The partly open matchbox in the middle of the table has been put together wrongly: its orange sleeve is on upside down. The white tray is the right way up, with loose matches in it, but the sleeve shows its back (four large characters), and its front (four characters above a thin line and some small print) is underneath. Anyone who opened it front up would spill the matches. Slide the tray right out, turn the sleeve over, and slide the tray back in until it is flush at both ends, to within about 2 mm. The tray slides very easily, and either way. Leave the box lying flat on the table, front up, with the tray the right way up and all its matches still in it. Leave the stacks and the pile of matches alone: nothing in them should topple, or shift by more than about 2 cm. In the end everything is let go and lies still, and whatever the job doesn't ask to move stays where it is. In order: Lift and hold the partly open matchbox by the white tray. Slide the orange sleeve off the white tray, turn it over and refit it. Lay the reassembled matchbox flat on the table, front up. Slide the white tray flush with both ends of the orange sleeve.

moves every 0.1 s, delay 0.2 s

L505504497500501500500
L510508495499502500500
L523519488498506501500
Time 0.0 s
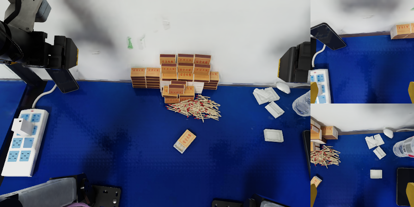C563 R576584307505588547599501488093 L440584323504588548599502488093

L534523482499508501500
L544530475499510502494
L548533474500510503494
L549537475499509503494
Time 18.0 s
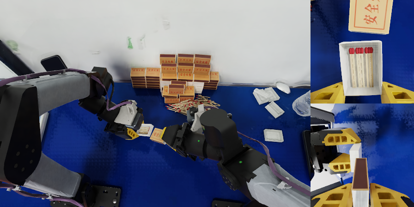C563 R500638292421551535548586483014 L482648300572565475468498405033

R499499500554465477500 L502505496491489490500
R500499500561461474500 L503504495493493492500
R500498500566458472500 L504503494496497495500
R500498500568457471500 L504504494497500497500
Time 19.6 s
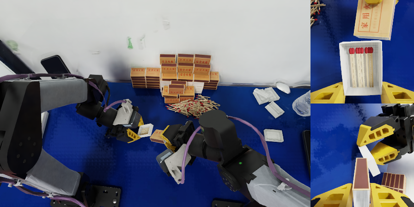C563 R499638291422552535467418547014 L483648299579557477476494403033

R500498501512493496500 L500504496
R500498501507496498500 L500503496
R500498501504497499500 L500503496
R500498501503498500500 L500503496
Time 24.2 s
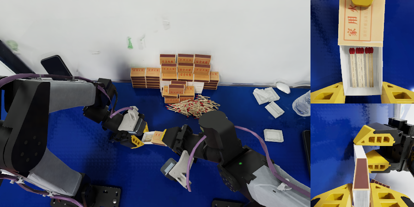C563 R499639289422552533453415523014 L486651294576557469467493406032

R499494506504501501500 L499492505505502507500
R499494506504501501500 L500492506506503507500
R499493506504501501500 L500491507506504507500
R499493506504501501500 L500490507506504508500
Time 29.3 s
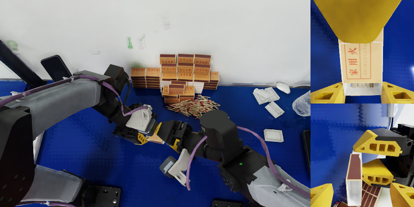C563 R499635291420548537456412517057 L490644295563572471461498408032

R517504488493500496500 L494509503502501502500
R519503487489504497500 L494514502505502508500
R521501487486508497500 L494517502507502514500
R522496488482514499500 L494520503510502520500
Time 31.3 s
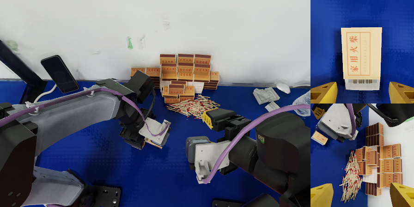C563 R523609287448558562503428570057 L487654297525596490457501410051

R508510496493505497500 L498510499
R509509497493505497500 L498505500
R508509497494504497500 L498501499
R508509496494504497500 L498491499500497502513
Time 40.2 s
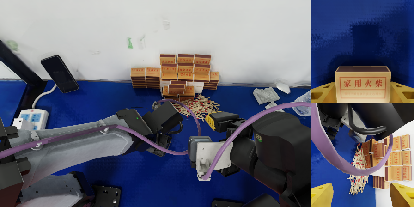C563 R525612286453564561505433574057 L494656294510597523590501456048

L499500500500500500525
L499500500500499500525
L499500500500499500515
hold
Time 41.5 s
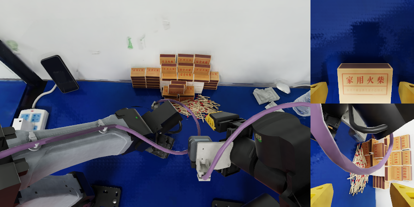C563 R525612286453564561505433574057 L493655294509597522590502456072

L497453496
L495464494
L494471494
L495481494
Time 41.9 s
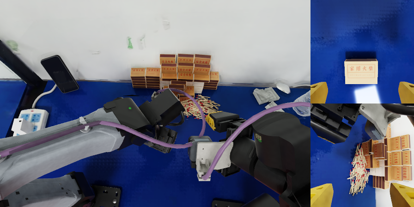C563 R525612286453564561505433574057 L495642295512596524590500456072

L496485496
L499487497
L501486499
L502486500
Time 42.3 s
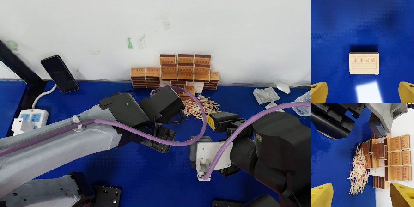C563 R525612286453564561505433574057 L493640294509597522590502456072

L502486500
L502486500
L503486500
L502486501
L502486501
L502486501
L503486500
L503486500
L502488500
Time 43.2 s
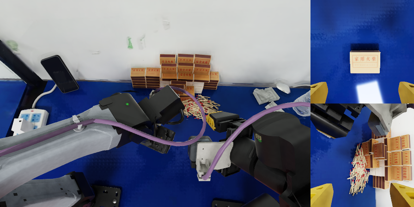C563 R525612286453564561505433574057 L493639294509597522590502456072

L501491500
L501492500
L501492500
L501492500
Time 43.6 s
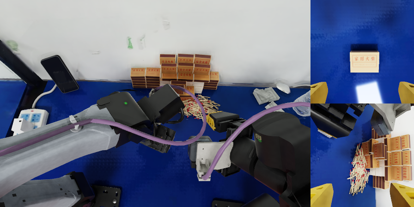C563 R525612286453564561505433574057 L493638294509597522590501456072

L501492500
L501492500
L501492500
L502493501
L501495501
L501498500
hold
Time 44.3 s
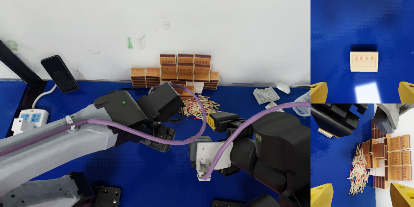C563 R525612286453564561505433574057 L494636294511597523590501457072

hold
hold
hold
hold
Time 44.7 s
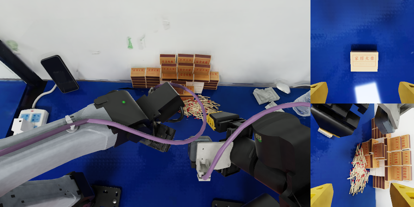C563 R525612286453564561505433574057 L493636294510597523590501457072

hold
hold
hold
hold
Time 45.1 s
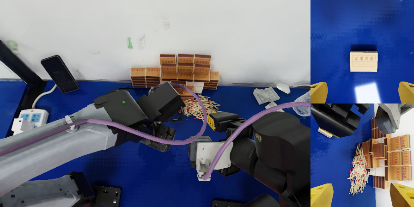C563 R525612286453564561505433574057 L494636294510597523590501457072

hold
hold
hold
hold
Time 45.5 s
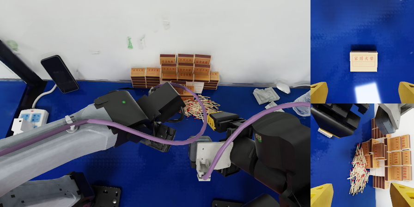C563 R525612286453564561505433574057 L494636294510597523590501457072

done
